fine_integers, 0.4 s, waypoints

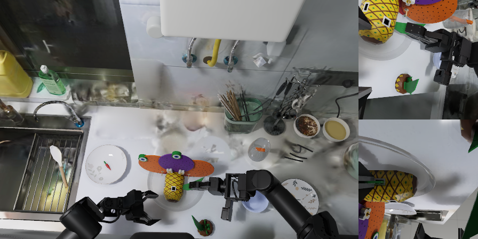R 365 -96 45, 9 91 -41, 1 41 91, 3. L 261 38 99, 13 -83 -54, -98 -19 6, 79. Camera 52 -26 1252, 45 0 -89, 5 -100 2
36518,-9585,4483,802,25783,16700,313,26090,3847,9906,17957,-14284,9262,7920

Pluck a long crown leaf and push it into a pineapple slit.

36518,-9420,4477,804,25763,16705,0,26087,3845,9904,17951,-14290,9261,7966
